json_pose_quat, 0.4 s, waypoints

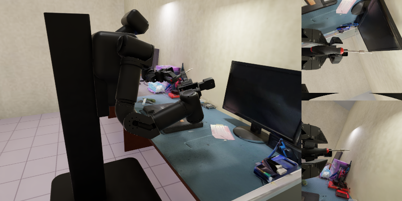R 348 -75 267, 40 91 14, 35 -1 -94, 43. L 314 -15 255, 10 -99 3, -36 -1 93, 23. Camera -247 -1026 500, 36 88 -32, 93 -38 0
{"right": {"position": [0.348, -0.075, 0.267], "rotation": [0.703, -0.656, 0.025, -0.274], "gripper": 0.043}, "left": {"position": [0.314, -0.015, 0.255], "rotation": [0.699, 0.690, -0.092, 0.163], "gripper": 0.023}}

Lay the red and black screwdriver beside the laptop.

{"right": {"position": [0.347, -0.072, 0.270], "rotation": [0.707, -0.653, 0.028, -0.272]}, "left": {"position": [0.313, -0.018, 0.256], "rotation": [0.701, 0.688, -0.092, 0.161], "gripper": 0.000}}
